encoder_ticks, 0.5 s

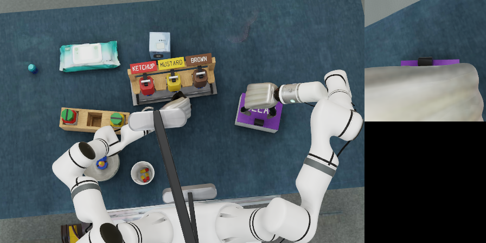R joints 65 -65 -27 -60 48 -67 222, 330 -258 118, -55 -4 -84, 30 92 -24, 53, tips -20 89 127, -33 138 146, -32 81 87, -42 81 67, -56 83 54. L joints -63 -107 3 -53 103 48 44, 422 7 23, 49 1 -87, 3 -100 1, 17, tips -4 97 115, 13 118 143, 18 80 84, 35 78 77, 50 82 63. Camera 63 27 1569, 18 -2 -98, -11 -99 0
2792,1304,1738,1364,2595,1291,4577,53,-20,89,127,-33,138,146,-32,81,87,-42,81,67,-56,83,54,1334,831,2083,1447,3217,2600,2551,17,-4,97,115,13,118,143,18,80,84,35,78,77,50,82,63

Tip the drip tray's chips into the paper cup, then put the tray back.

2792,1304,1738,1364,2595,1291,4577,58,-20,90,126,-33,137,146,-32,81,87,-42,81,67,-56,83,54,1333,823,2087,1467,3222,2607,2541,44,-4,97,115,13,119,144,18,80,84,35,78,77,50,82,63
